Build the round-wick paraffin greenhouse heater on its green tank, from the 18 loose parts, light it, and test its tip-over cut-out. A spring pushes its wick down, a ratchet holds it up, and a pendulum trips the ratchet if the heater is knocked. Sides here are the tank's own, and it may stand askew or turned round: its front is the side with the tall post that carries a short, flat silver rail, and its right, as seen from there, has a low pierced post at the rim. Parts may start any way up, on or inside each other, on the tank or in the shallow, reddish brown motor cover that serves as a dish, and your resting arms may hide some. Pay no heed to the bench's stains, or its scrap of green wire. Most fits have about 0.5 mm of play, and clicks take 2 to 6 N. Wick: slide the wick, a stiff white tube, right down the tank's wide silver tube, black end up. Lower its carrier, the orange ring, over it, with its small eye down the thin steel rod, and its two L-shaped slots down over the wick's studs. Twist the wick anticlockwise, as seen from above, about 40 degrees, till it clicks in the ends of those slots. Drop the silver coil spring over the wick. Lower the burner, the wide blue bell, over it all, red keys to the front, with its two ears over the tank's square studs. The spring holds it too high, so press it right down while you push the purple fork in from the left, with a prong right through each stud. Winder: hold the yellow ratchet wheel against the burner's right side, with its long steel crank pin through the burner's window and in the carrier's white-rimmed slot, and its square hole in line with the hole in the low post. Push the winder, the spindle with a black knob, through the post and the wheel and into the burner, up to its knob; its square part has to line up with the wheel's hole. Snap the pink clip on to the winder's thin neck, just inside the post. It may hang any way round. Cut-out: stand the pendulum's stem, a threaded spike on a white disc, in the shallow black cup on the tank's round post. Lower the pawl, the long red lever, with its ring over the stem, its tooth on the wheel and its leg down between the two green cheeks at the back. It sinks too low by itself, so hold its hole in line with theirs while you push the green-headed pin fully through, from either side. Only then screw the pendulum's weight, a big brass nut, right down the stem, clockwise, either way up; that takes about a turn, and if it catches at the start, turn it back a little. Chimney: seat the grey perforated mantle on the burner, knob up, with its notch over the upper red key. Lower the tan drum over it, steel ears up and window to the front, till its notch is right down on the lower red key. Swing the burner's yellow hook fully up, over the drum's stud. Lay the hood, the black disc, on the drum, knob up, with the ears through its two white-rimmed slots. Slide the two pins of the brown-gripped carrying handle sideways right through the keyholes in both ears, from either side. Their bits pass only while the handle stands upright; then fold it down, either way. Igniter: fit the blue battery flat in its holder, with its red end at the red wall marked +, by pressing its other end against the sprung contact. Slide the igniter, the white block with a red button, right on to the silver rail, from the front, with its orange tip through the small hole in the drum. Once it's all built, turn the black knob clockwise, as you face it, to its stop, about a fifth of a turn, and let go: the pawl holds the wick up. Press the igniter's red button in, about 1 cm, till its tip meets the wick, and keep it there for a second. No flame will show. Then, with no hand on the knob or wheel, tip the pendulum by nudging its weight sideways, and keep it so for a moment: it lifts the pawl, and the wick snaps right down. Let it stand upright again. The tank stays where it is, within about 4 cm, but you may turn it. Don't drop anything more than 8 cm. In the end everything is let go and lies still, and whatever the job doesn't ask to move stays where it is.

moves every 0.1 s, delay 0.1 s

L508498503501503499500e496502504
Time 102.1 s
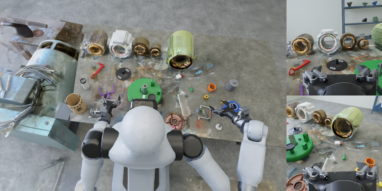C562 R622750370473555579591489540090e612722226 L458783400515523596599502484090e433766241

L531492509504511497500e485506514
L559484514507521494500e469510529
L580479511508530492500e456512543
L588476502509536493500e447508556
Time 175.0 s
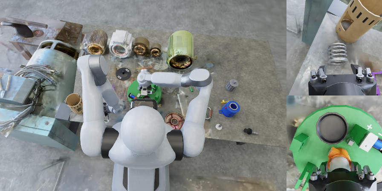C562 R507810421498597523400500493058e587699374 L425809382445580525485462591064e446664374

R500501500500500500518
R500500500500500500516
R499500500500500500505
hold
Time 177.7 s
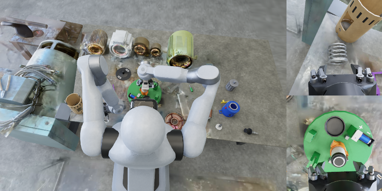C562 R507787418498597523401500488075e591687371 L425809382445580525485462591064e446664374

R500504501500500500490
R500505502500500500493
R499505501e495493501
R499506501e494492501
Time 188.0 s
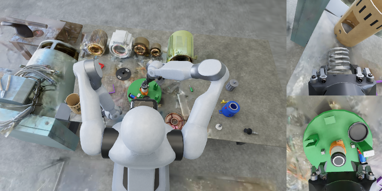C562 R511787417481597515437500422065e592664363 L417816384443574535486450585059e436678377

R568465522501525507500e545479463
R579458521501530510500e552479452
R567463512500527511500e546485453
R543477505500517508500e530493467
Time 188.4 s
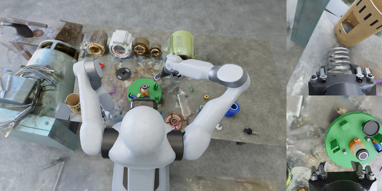C562 R539771425475594524412488453065e607658349 L417816384443574535486450585059e436678377

R516491501501506503500e512498486
R502498499
hold
hold
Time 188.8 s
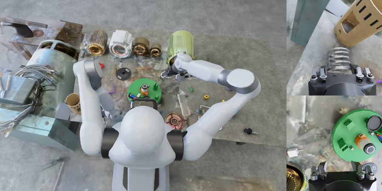C562 R543769426474593526410487458065e613657343 L417816384443574535486450585059e436678377

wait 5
R513498506501504500500e503500497
R550492521503514498500e513501486
R601487534506528496500e526503471
R646484533508540496500e535507458
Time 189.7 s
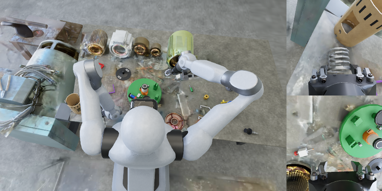C562 R563766434483592535403491477065e619658336 L417816384443574535486450585059e436678377

R677489510506548496500e540514448
R610496498503530498500e524510468
R610506477500531499500e523515467
R646518446497545501500e530526453
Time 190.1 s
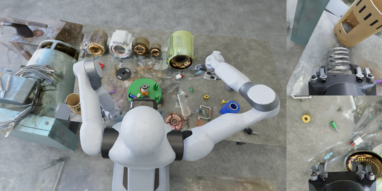C562 R613764436506590542403494525065e630662322 L417816384443574535486450585059e436678377

R606519455497532501500e521521466
R580527444495528502500e517523470
R587539419492537505500e519532462
R580559401489538508500e519540462
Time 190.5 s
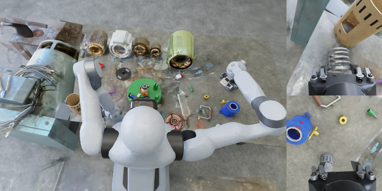C562 R664777408524594524436496577065e639673306 L417816384443574535486450585059e436678377

R544548423491527507500e512532473
R520528455494516504500e506520486
R507511483497506502500e502507496
R502501498
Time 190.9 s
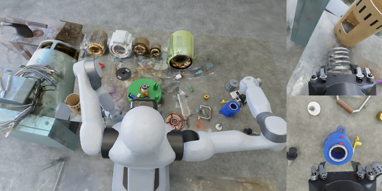C562 R676790387521597509458500591065e643683296 L417816384443574535486450585059e436678377

hold
hold
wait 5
L500483499
L500466499
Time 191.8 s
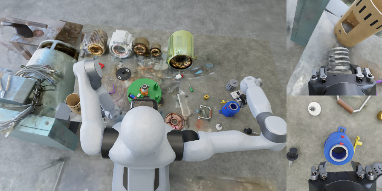C562 R676790387521597509458501591065e643683296 L417815384443575534486450586059e436676376

L500474501
L500491499
L499499498
hold
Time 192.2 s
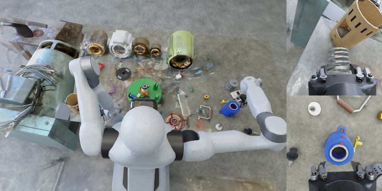C562 R676790387521597509458501591065e643683296 L417808384443575535486450585059e435669374

L507500502501498497490e497497498
L530501508505495488490e489492494
L561499520509491476490e480486489
L589490532513488466490e472482483
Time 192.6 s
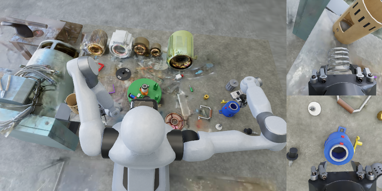C562 R676790387521597509458501591065e643683296 L425809386451580535475449582059e431668372

L610470547517487459490e466480478
L623445555518489454490e463480473
L625416562520491452490e462481470
L616391560521493453490e464485469
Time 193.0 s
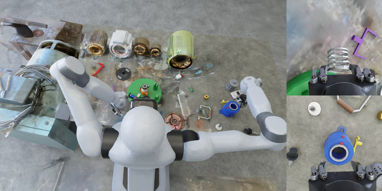C562 R676790387521597509458501591065e643683296 L468794404497587550432462562059e418661363

L599377551521496456490e467489470
L576378537519499463490e472492473
L551397523515500472490e479495478
L528434511509500483490e488497487
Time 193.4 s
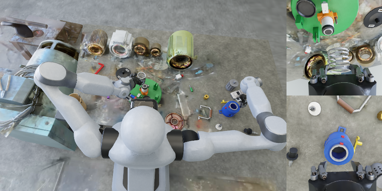C562 R676790387521597509458501591065e643683296 L504749422538558571415493552059e405656353

L511474502503500494490e495498494
L503494499
L501498500
hold
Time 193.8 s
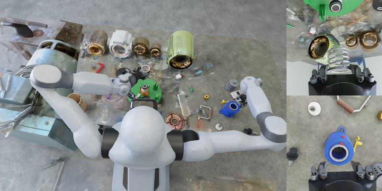C562 R676790387521597509458501591065e643683296 L508738423544551574414499551059e403657351

hold
L500504501e500504503
L500517505e500515511
L499536508e502529521
L498553507e503542527
L499564503e503551528
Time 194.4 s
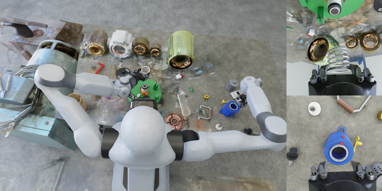C562 R676790387521597509458501591065e643683296 L509750426544549575414498552059e403667357

L499568497e504555525
L500563492e504552519
L500552490e503543513
L501533492e502527507
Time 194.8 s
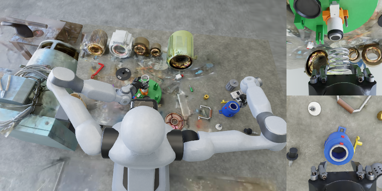C562 R676790387521597509458501591065e643683296 L508775424544550574414499552059e404684364

L501513497e501511502
hold
L501498501
hold
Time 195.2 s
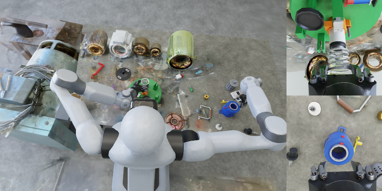C562 R676790387521597509458501591065e643683296 L508778423544551574414499551059e405690366

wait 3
L499502498
L499505497501499501490
L498506496
L501504496
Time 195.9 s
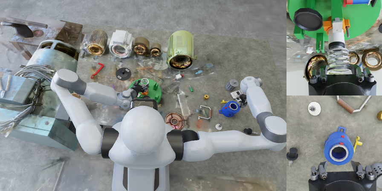C562 R676790387521597509458501591065e643683296 L508778423543550575414498550059e405690366

L499502499
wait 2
L500504499
L500507499
L499507500
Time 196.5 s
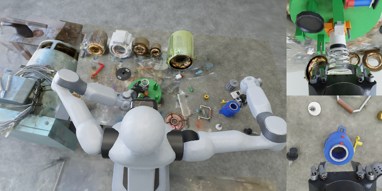C562 R676790387521597509458501591065e643683296 L508780422543550575414498551059e406691367

L499507501
L500507500
L500508500
L499508500
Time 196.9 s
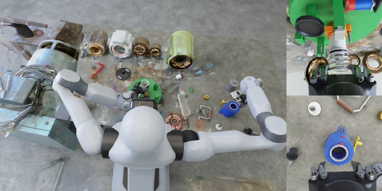C562 R676790387521597509458501591065e643683296 L508782422543550575414498551059e406693367

L499508500
L500509500
L500509500
L499509500
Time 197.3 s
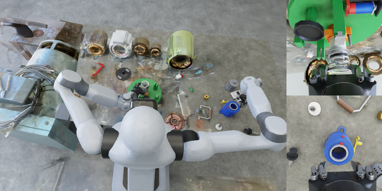C562 R676790387521597509458501591065e643683296 L508785422543550575414498551059e407694368

L499508500
L500508500
L500508500
L500508500
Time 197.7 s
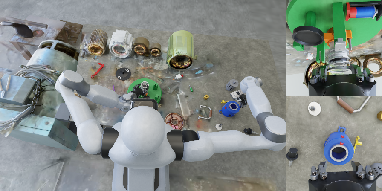C562 R676790387521597509458501591065e643683296 L508789422543550575414498550059e408696369

L500508500
L500509499
L499507499
L499507500
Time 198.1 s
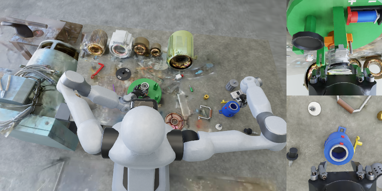C562 R676790387521597509458501591065e643683296 L508791422543550575414498551059e409698369

L500508500e498510499
L500506500e497510498
L498506499
L499506499499499500490
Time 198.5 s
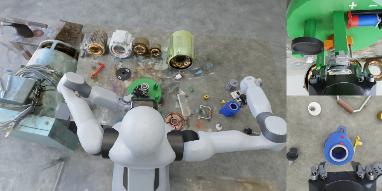C562 R676790387521597509458501591065e643683296 L508794422543550575414498551059e409701369

L498506499
L499505499
L499504498
L498503498
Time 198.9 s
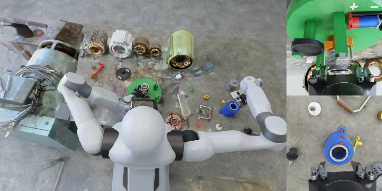C562 R676790387521597509458501591065e643683296 L508794422543550575413498550059e409702369

L498503499
L499503499
L499503498
L498503498
L498503499
L499503499
L499503498
L498503498
L498503499
L499503499
L499503498
L498503498
L498503499
L499503499
L499503498
L498503498
L498503499
L499503499
L499503498
L498503498
L498503499
L499503499
L499502499
L500501500
L500501500500500500519
L499501500500500500519
L499502499500500500516
hold
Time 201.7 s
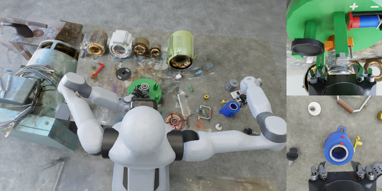C562 R676790387521597509458501591065e643683296 L508794422543550575413498550075e409702369

L499502500
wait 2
L496497493
L493494489
L493492488
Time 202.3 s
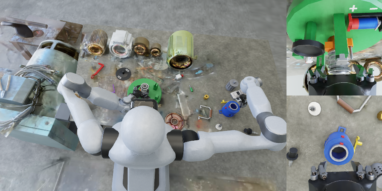C562 R676790387521597509458501591065e643683296 L507794421543550575413498550077e408702369

L495493491
L496494492
L496495494
L497495495e492501495
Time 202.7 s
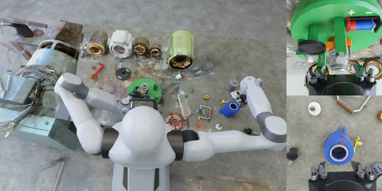C562 R676790387521597509458501591065e643683296 L505792417543550575413498550077e405700367

L497496495e492502494
L497496494
L497497494
L498498497
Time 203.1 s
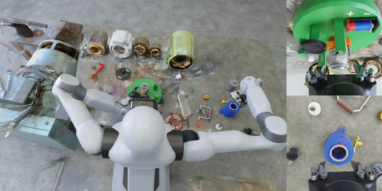C562 R676790387521597509458501591065e643683296 L504790415543550575413499550077e403700365

hold
hold
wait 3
L500477500500500500460
L500454500500500500460
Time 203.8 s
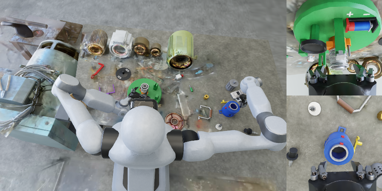C562 R676790387521597509458501591065e643683296 L504789414542551575413498550071e402699364

L503439502501500499460
L504439500501501499477
L504439500501501499489
L503439500
